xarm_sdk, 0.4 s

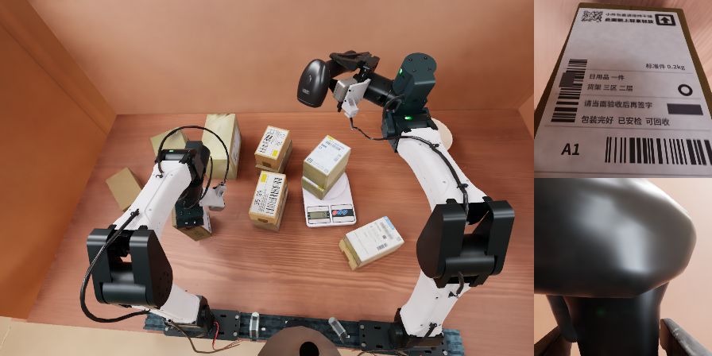R 533 -66 393, 54 84 7, 20 -21 96, 55. L 266 319 129, -12 37 -92, -95 -33 -1, 82. Camera -3 3 822, 49 12 -86, 7 -99 -9
right.set_servo_cartesian([532.7, -66.1, 392.7, 85.8, -16.2, 148.4])
right.set_gripper_position(506)
left.set_servo_cartesian([265.9, 318.9, 128.8, -179.3, 22.8, -70.7])
left.set_gripper_position(762)

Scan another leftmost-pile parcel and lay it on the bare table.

right.set_servo_cartesian([530.1, -62.0, 391.5, 85.8, -16.2, 148.9])
right.set_gripper_position(142)
left.set_servo_cartesian([283.7, 281.8, 173.3, -171.4, 2.9, -59.5])
left.set_gripper_position(603)
